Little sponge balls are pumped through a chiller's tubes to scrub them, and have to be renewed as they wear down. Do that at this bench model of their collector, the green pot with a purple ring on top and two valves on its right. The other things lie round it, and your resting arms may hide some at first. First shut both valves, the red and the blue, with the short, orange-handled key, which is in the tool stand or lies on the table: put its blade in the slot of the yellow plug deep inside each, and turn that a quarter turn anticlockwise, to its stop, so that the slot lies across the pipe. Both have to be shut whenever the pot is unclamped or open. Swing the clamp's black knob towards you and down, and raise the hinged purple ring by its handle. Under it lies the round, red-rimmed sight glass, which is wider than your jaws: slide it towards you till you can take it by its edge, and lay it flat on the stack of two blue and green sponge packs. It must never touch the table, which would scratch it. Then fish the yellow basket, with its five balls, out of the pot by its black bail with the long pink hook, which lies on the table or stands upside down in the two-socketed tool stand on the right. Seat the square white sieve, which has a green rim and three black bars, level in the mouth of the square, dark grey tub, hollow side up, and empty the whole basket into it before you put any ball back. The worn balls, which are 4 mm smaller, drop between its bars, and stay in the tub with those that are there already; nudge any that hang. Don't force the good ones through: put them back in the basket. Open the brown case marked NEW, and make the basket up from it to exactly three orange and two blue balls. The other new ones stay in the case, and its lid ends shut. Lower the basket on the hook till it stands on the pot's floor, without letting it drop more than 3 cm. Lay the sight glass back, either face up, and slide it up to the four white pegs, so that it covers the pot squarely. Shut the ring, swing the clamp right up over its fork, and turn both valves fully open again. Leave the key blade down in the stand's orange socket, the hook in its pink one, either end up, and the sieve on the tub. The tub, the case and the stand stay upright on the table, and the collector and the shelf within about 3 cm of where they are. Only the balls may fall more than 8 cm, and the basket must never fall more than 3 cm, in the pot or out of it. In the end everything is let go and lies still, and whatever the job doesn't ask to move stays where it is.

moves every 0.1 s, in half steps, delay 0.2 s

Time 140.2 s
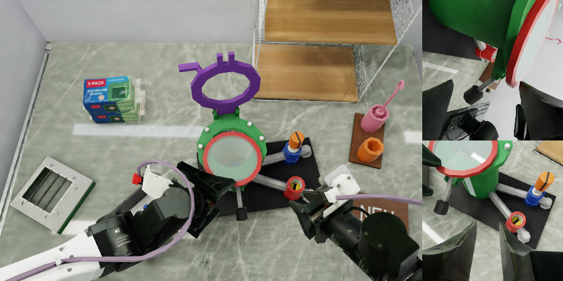C565 R534665299448535578583500555029 L497676302551557564536418544085

L507484510503498492500
L505488508504498494500
L502494504
hold
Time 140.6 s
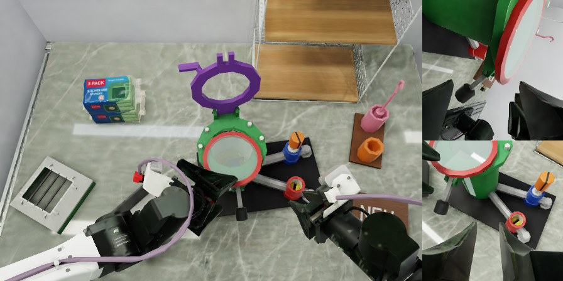C565 R534665299448535578583500555029 L498674303553554566534416543085

hold
L496504502
L496506500
L496506500
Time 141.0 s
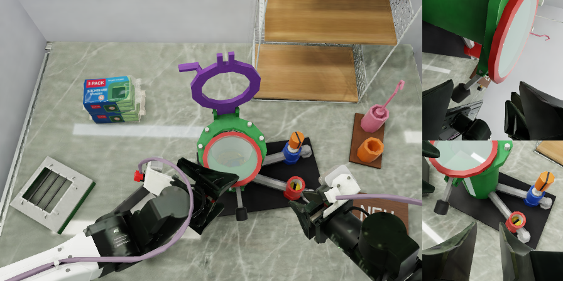C565 R534665299448535578583500555029 L499672303554552566532415542085

L498506498
L498506500
L496506500
L496506500
L496506500
L499506512498500500500
L500506526498502498500
L498508536
L502510538498506500500
L508512526498508502500
L509508517498510504500
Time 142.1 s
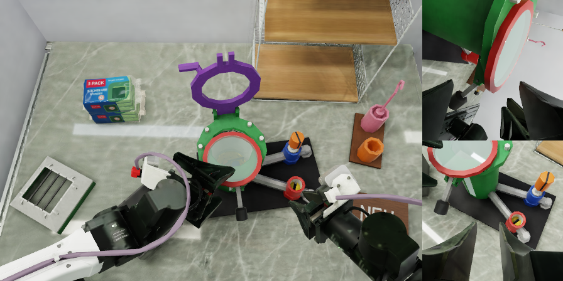C565 R534665299448535578583500555029 L497673308552552568530415543085

L511502515500508502500
L509498517502508502500
L509496517502506502500
L509496519502506502500
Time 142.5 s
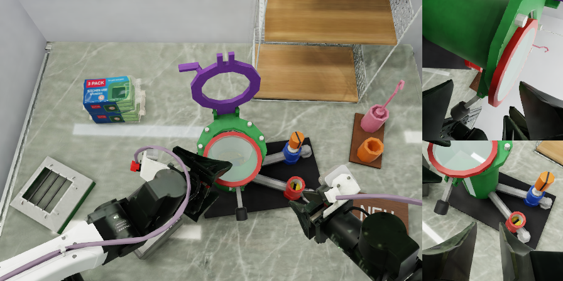C565 R534665299448535578583500555029 L496675311551554567531416544085

L509496519
L511494515
L513494509502506500500
L514492503502506500500
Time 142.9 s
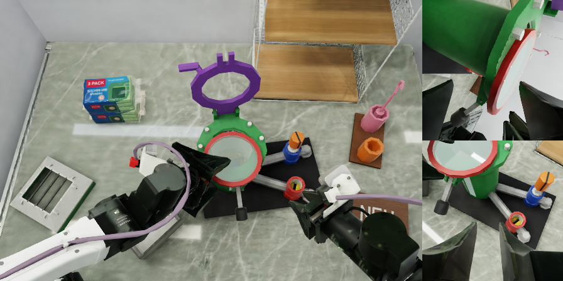C565 R534665299448535578583500555029 L495676314550555567532416544085

L516492501502506498500
L516492501502506498500
L514492503502506498500
L512494501
L510494499
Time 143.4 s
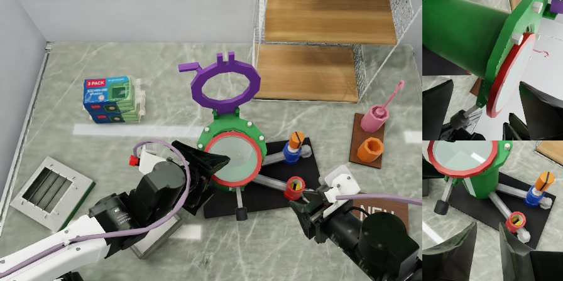C565 R534665299448535578583500555029 L495676314550555567532416544085

L506496500
hold
hold
hold
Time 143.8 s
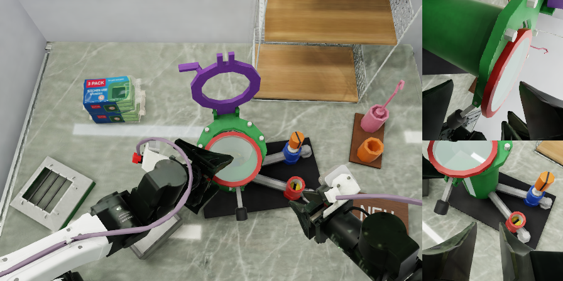C565 R534665299448535578583500555029 L497675314552554566533416543085

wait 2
L500506502502500498500
L504508504504500496500
L504518502
L500530498
L496536494
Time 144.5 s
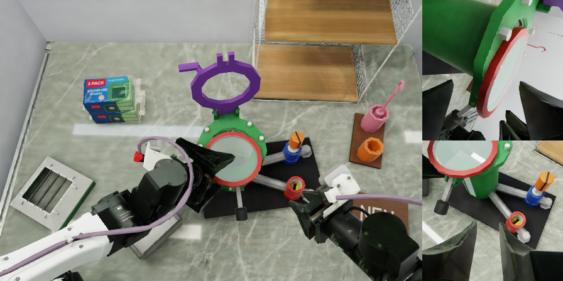C565 R534665299448535578583500555029 L498674315553552567531414541085

L489540493
L489540493
L487542491494500504500
L487546489494500506500
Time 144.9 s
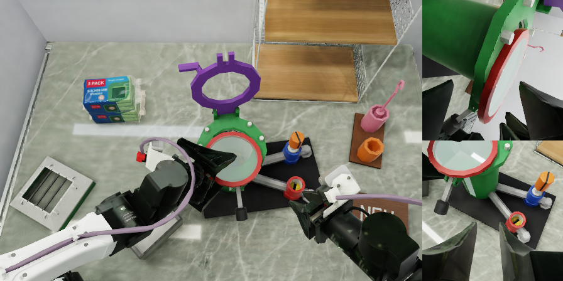C565 R534665299448535578583500555029 L498675316554550568530413540085

L487546489492500507500
L487540489494500506500
L487534489494500504500
L489530489496500504500
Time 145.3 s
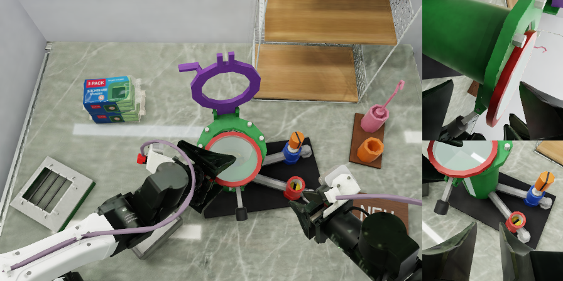C565 R534665299448535578583500555029 L498678315554551567530414541085

L489528489
L489528491496498504500
L487528491496498504500
L488526493494498506500
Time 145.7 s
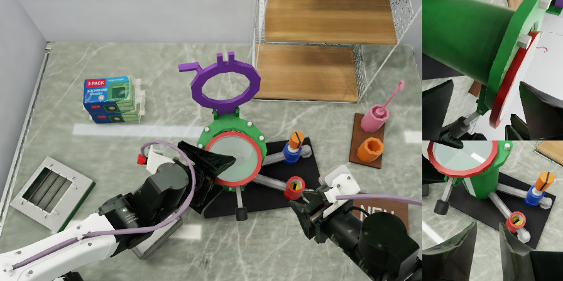C565 R534665299448535578583500555029 L498678315554551567530414540085

L486526493494498506500
L488526493493498509500
L488526493493498509500
L487526491493498509500
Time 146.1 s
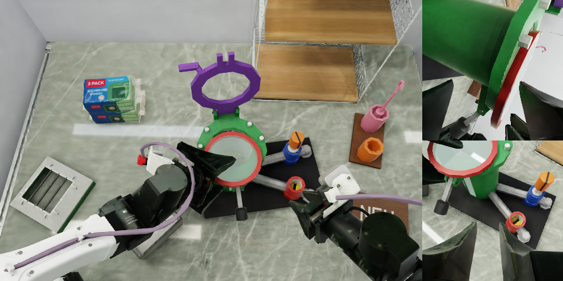C565 R534665299448535578583500555029 L498678315555549568529413540085

L488526493493498509500
L488524493493498509500
L488522495495498508500
L490520495495500508500
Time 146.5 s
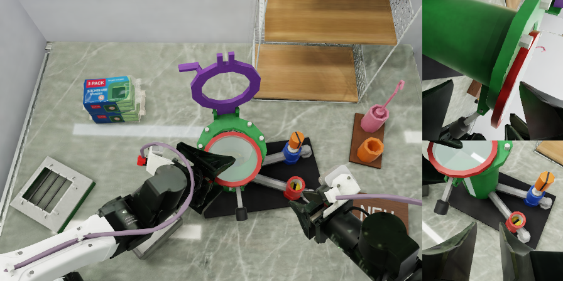C565 R534665299448535578583500555029 L498678315555549568528413540085

L490520495497500508500
L492520497497500508500
L492520495497500508500
L491522483497498510500
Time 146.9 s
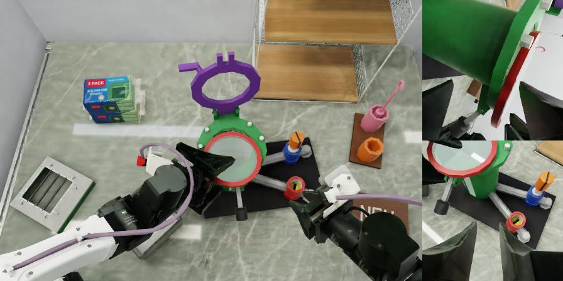C565 R534665299448535578583500555029 L498678315555549568528413540085

L488524471497496510500
L493522456497496510500
L502520442496502506500
L507522447494506506500
L507524455492508507500
L506524466491510509500
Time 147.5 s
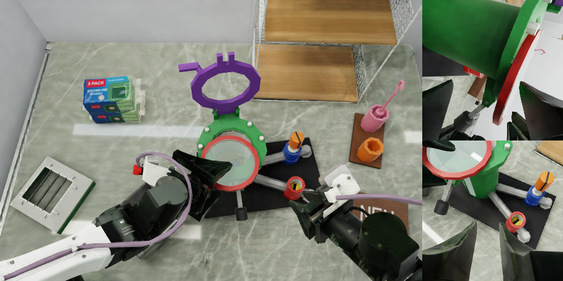C565 R534665299448535578583500555029 L496678311551549571527413541085

L504526468489512513500
L504512470489512513500
L504496472491514513500
L509474479493512509500
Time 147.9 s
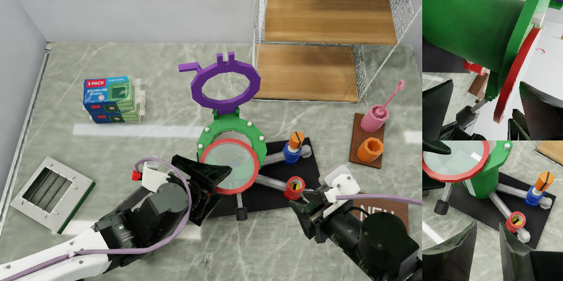C565 R534665299448535578583500555029 L496678309550549571527413542085

L515454485498512502500
L519454489500512498500
L524456492502512494500
L526458494503512492500
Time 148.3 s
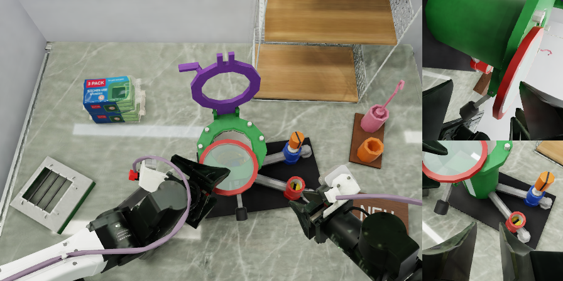C565 R534665299448535578583500555029 L495678308547555569532417545085

L528458496505510490500
L528458496505510488500
L528458496505510488500
L526460496505510488500
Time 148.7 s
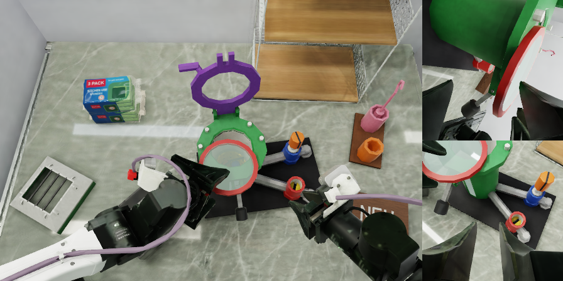C565 R534665299448535578583500555029 L494678308547557568534418546085

L524462498507508488500
L522464501507506488500
L518464505507502488500
L517464509507500488500
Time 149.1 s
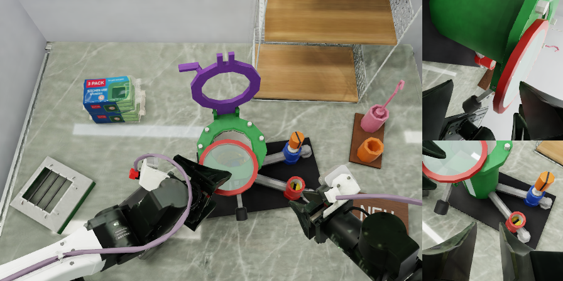C565 R534665299448535578583500555029 L495678306549558565536419546085

L513466511507498489500
L511472511507498489500
L507480510505498492500
L503488508504496496500
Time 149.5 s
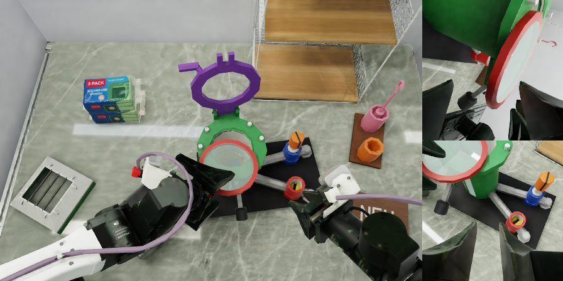C565 R534665299448535578583500555029 L497675306552556565535417544085

L498494504
L496498504
L496500502
L496500504
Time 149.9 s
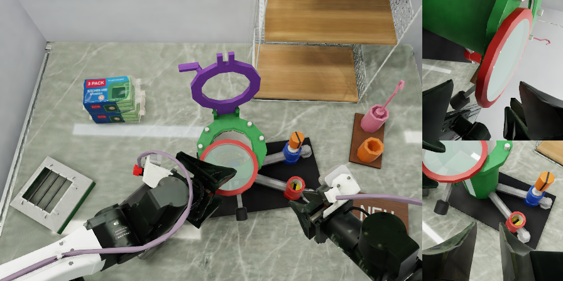C565 R534665299448535578583500555029 L498673306553554566533416543085

L496502502
L498502502
hold
hold
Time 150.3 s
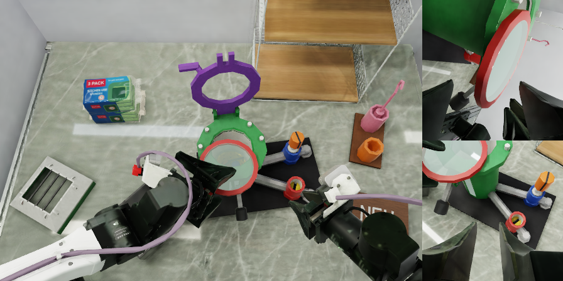C565 R534665299448535578583500555029 L498673307552553567532415542085

hold
hold
hold
L496496496512492495500
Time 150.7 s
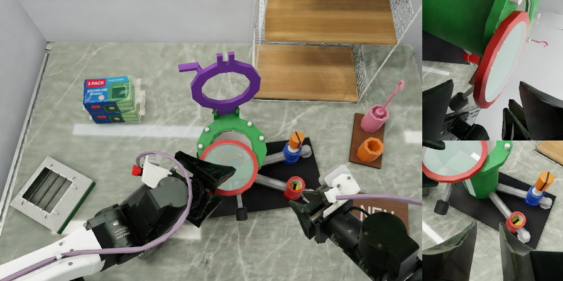C565 R534665299448535578583500555029 L498673307552553567532415543085

L489488493523482488500
L485486483533474482500
L477494479537468480500
L473496484537462478500
L471492490538460475500
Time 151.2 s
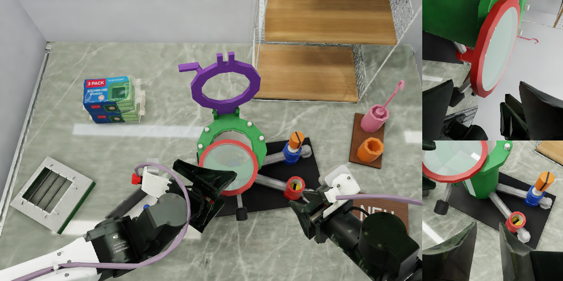C565 R534665299448535578583500555029 L498671303552543574526410535085

L472490502529466480500
L470492504525468482500
L472498504521470485500
L476512494519476489500
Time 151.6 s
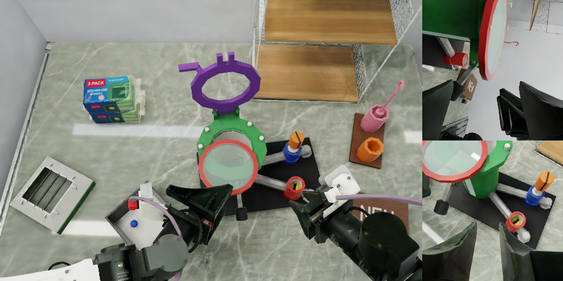C565 R534665299448535578583500555029 L497669299546525585512403522085

L478520493516480495500
L478524501514482499500
L480526503514484501500
L482536501514486507500
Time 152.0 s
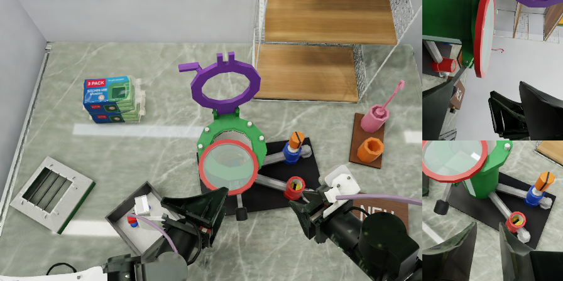C565 R534665299448535578583500555029 L496667297539514591502401514085

L484538499513490509500
L484528501509494507500
L484520503507496508500
L486520501503498508500
